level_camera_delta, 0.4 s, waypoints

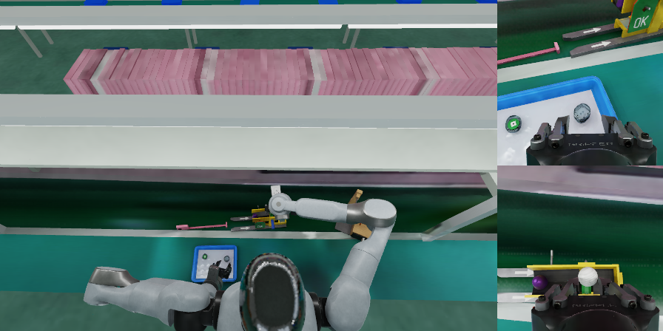R 103 1207 567, -2 93 37, 100 -1 8, 27. L -137 1318 334, 16 76 63, 97 0 -24, 46. Camera 1383, -1 82 57, 100 2 0

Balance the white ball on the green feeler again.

R501505498500501500498 L500500500500500500499
